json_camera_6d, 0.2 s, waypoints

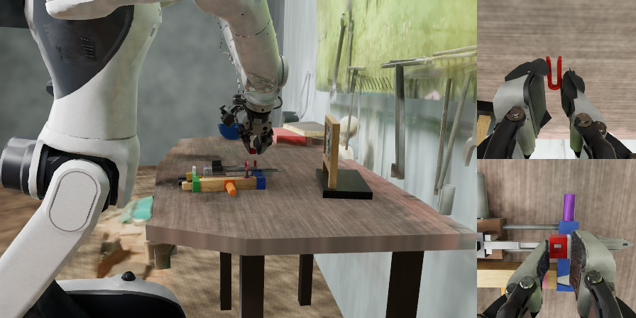R 40 -28 1132, -9 72 69, 98 -4 17, 18. L 73 -46 1283, 8 97 23, -14 -22 96, 10. Camera 336, 0 -97 -24
{"right": {"position": [0.040, -0.028, 1.132], "rotation": [-0.152, -0.693, 0.705, 0.984, -0.039, 0.174], "gripper": 0.018}, "left": {"position": [0.073, -0.046, 1.283], "rotation": [-0.987, 0.110, -0.120, -0.142, -0.221, 0.965], "gripper": 0.010}}

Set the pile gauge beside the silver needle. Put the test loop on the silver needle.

{"right": {"position": [0.046, -0.022, 1.128], "rotation": [-0.144, -0.688, 0.711, 0.985, -0.035, 0.166], "gripper": 0.000}, "left": {"position": [0.074, -0.045, 1.282], "rotation": [-0.986, 0.110, -0.122, -0.144, -0.219, 0.965], "gripper": 0.000}}
